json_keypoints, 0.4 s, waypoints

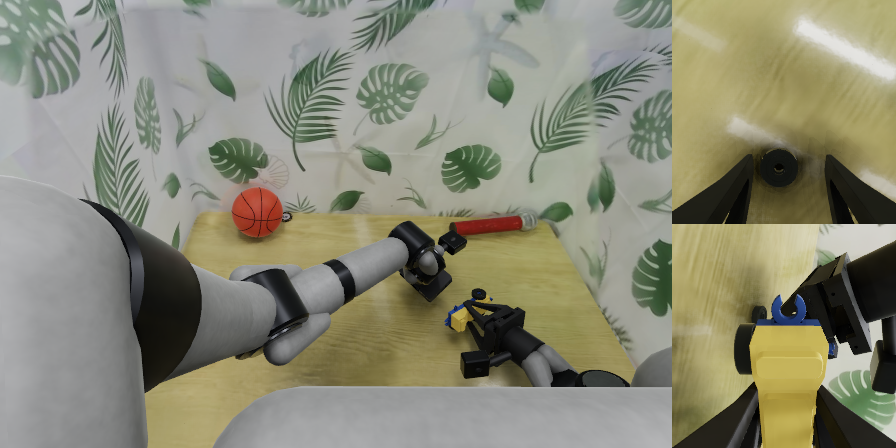R 398 -211 79, 82 47 -34, 30 16 94, 30. L 492 -160 31, 25 -40 -88, -82 -57 3, 46. Base. Camera 63 59 666, 70 -1 -72, 0 -100 1
{"right": {"points": [299.8, -267.1, 120.2, 390.0, -214.9, 55.5, 405.2, -206.8, 103.0]}, "left": {"points": [462.4, -112.4, 137.3, 464.8, -179.0, 32.2, 518.8, -141.3, 30.2]}, "base": [0.0, 0.0, 0.000]}

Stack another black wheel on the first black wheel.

{"right": {"points": [300.5, -268.4, 122.0, 393.8, -215.0, 66.7, 402.8, -210.4, 94.2]}, "left": {"points": [456.4, -130.0, 217.5, 438.1, -206.4, 120.8, 493.6, -171.9, 106.2]}}
